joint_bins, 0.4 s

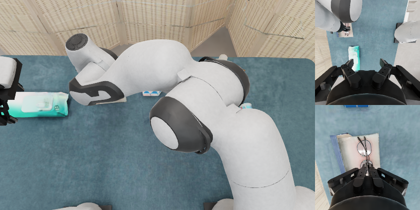R joints 29 48 17 -90 -18 136 102, 508 227 30, 0 0 -100, -100 6 0, 6. L joints 7 -38 13 -150 9 112 59, 324 382 323, 1 0 -100, -100 0 -1, 85. Camera 67 0 903, 39 -1 -92, -3 -100 0

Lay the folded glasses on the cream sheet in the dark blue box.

128 128 128 128 127 129 128 96 128 128 128 128 128 128 128 255
